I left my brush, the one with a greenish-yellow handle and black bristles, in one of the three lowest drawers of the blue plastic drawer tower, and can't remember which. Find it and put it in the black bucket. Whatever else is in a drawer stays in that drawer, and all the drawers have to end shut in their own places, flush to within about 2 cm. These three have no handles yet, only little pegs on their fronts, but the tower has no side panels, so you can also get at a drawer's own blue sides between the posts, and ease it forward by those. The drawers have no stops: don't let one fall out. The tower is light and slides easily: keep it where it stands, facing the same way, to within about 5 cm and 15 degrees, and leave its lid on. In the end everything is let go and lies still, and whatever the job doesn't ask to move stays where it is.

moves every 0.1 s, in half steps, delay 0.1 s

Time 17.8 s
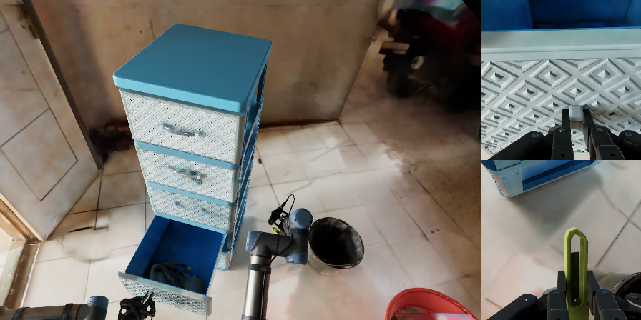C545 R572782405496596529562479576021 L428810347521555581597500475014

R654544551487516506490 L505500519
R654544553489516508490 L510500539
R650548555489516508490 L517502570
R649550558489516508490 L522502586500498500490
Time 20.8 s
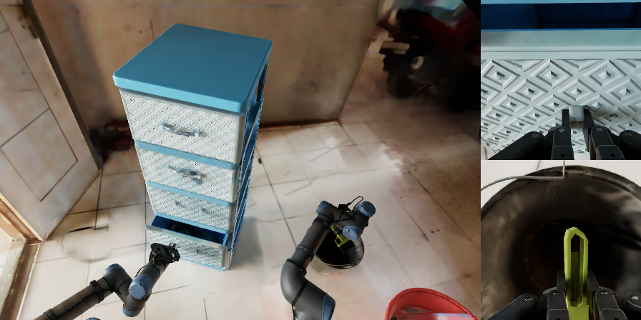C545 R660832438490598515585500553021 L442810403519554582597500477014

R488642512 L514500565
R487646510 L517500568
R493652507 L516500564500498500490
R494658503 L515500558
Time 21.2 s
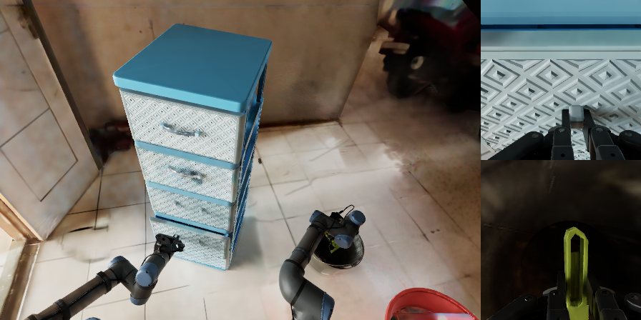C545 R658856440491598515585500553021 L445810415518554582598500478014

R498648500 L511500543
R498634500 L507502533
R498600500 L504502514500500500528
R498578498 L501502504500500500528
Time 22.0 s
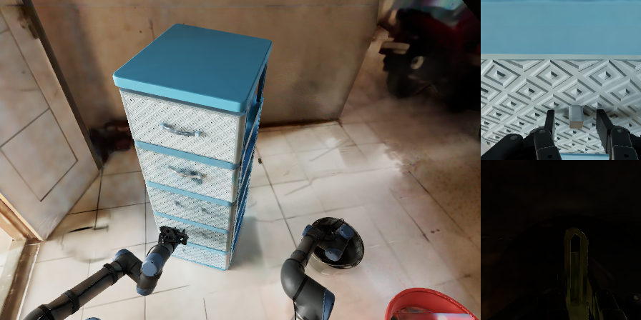C545 R658889440491598515585500553021 L447810423518555582598500479042

R498506500498500500535
R498506500500500500525
R498506500500500500513
R498508500
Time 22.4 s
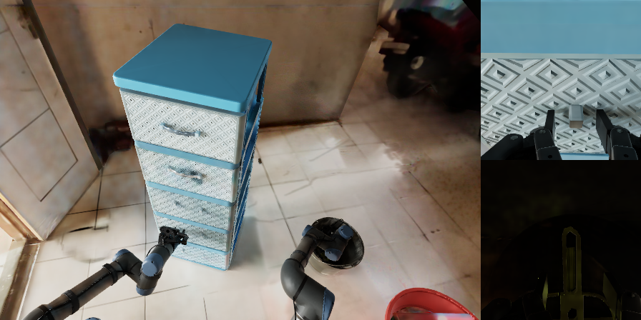C545 R658890440491598515585500553055 L447810423518555582598500479042

hold
hold
hold
R500480500 L495500481500500500510
R500460500 L490500459500500500510
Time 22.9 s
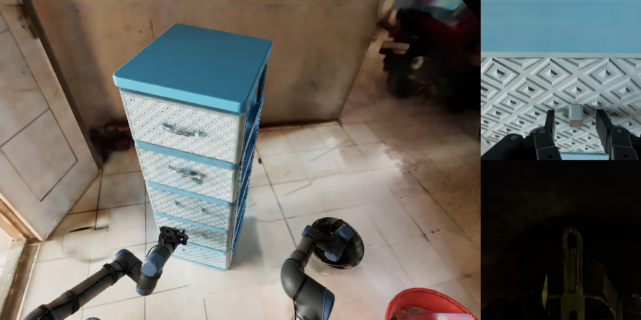C545 R657890440491598515585500553055 L447810422518555582598500479042

R500418500 L484498438500500500524
R500390500 L481500432500500500515
R500364500 L481500428500500500528
R500358502 L480500426502500500515
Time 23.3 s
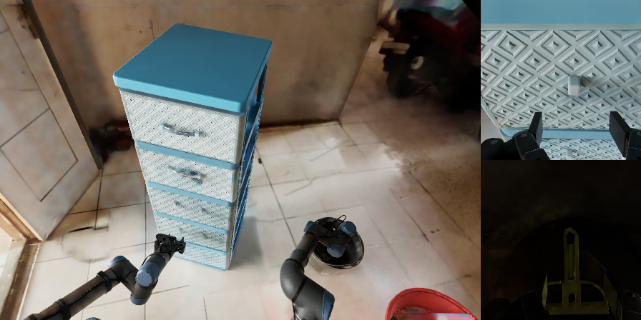C545 R657876440490598514585501553055 L444810412518555582598500479066

R502352502 L484498440502500500520
R500354502 L487500454500498500508
R500354500500500500509 L493500479500498500507
R500354500500500500509 L496500490
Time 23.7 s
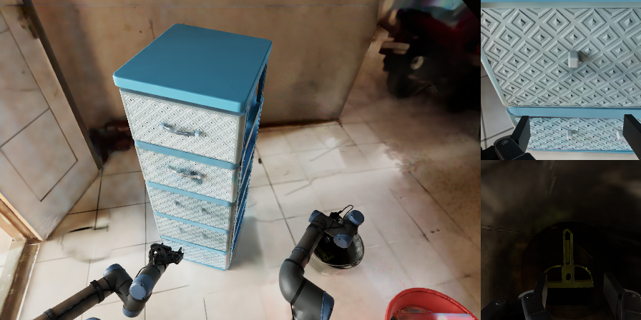C545 R657851441490599514585501553055 L441810401518555582598500479087

R500368500500500500526
R500388500502500500518
R500424500500500500524
R500446500500500500511
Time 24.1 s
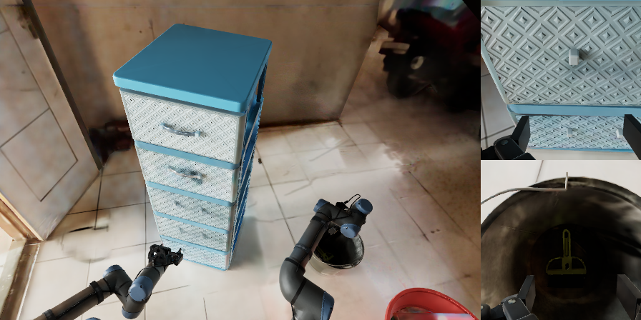C545 R657828441491598515585500553079 L441810401517554582598500479087

R502478500500500500507
R500490500
hold
hold
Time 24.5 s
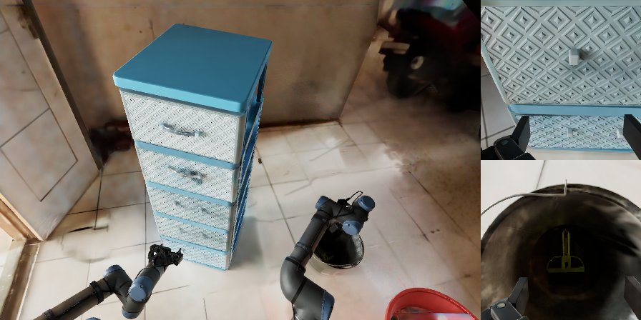C545 R657824441490598515585500553088 L441810401517554582598500479087

hold
hold
hold
hold
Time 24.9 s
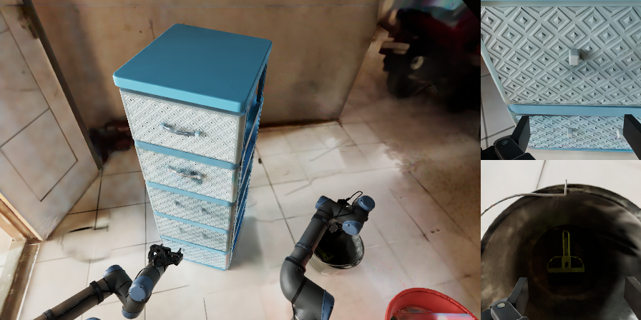C545 R657823441490598515585500553088 L441810401517554582598500479087

hold
hold
hold
hold
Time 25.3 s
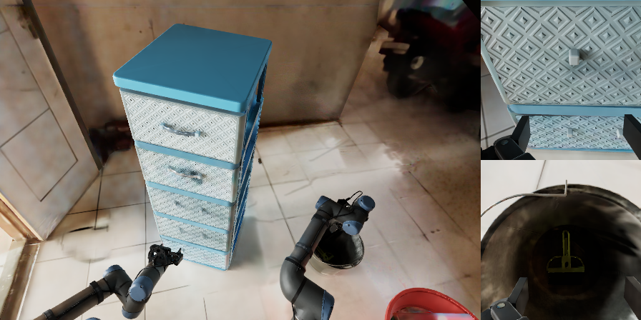C545 R657823441491598515585500553088 L441810401517554582598500479087

hold
hold
hold
hold
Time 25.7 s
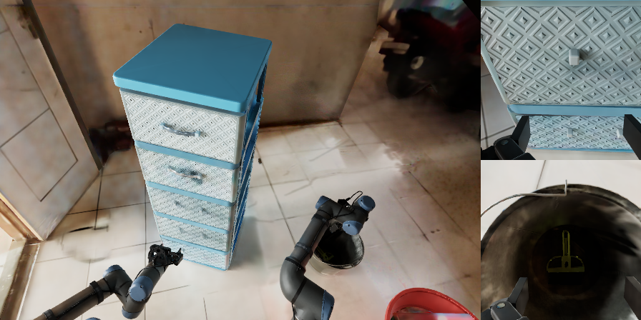C545 R657823441491598515585500553088 L441810401517554582598500479087

done
